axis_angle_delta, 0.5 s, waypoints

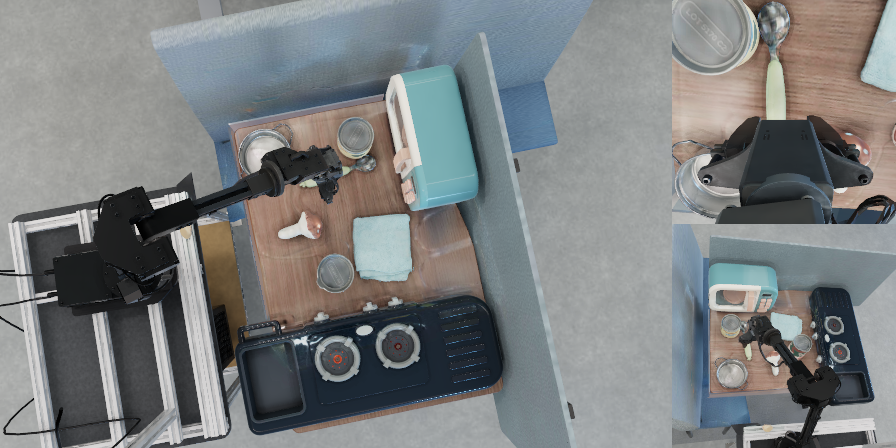R 339 110 61, 3 -1 -100, 15 -99 2, 41. Camera 344 -18 964, 1 5 -100, 99 -16 0

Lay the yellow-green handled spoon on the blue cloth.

position: 0.4 0.8 -5.4; rotation: 0.14 0.76 0.63 1.2; gripper: 4.0
